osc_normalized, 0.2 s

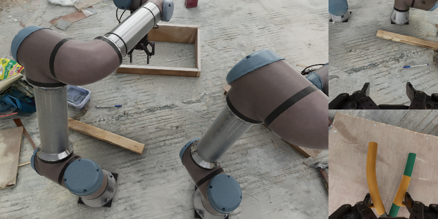R 450 -643 158, 12 -15 -98, 46 89 -7, 68. L 550 142 211, -50 -2 -87, -4 100 0, 76. Camera -141 -34 920, 53 4 -85, 11 -99 3

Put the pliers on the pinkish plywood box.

[0.011, -0.010, -0.044, 0.000, 0.000, 0.000, 0.32, 0.000, 0.000, 0.000, 0.000, 0.000, 0.000, -0.73]
